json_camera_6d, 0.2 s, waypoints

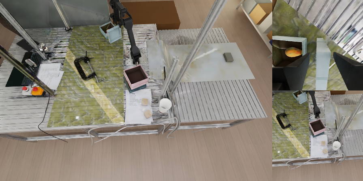R -183 -675 1389, 0 45 89, 66 67 -35, 52. Camera 1084, 0 -45 -89
{"arm": {"position": [-0.183, -0.675, 1.389], "rotation": [0.755, -0.585, 0.295, 0.655, 0.671, -0.346], "gripper": 0.052}}

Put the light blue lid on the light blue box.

{"arm": {"position": [-0.183, -0.675, 1.389], "rotation": [0.755, -0.585, 0.295, 0.655, 0.671, -0.346], "gripper": 0.046}}
